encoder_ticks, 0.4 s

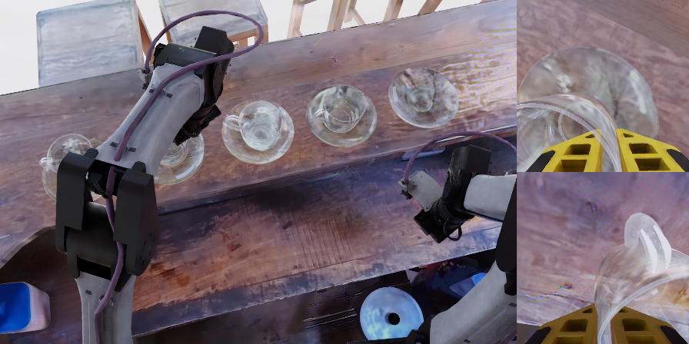R joints -23 112 41 -12 5 -56, 257 -366 54, 9 -13 -99, 53 -83 16, 5. L joints -21 129 109 -67 -21 -57, 436 135 205, 17 33 -93, 61 -78 -17, 8. Camera 50 17 940, 36 -3 -93, -8 -100 0
1784,3318,2513,1915,2107,1407,5,1810,3514,3283,1281,1805,1398,8

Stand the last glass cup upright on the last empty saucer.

1785,3270,2524,1854,2108,1402,0,1810,3514,3283,1281,1805,1398,0
